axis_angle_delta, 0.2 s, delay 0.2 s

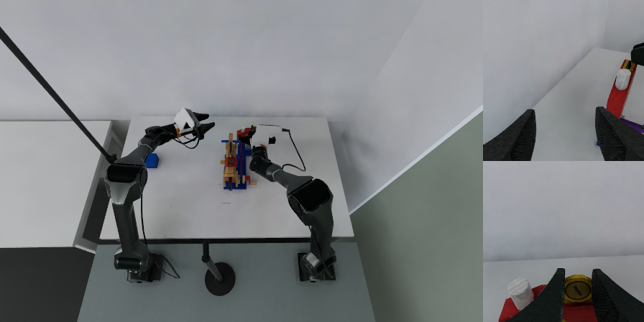R 498 -102 166, 96 6 -28, 2 -99 -11, 24. L 525 88 182, 51 -83 -23, -85 -53 -1, 50. Camera -120 -36 980, 50 -1 -87, 0 -100 1

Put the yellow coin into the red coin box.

right position: 0.7 -0.3 1.1; rotation: -0.25 -0.91 -0.33 3.8; gripper: 0.0
left position: 0.0 0.0 0.0; rotation: 0.59 -0.77 -0.25 0.1; gripper: 5.0
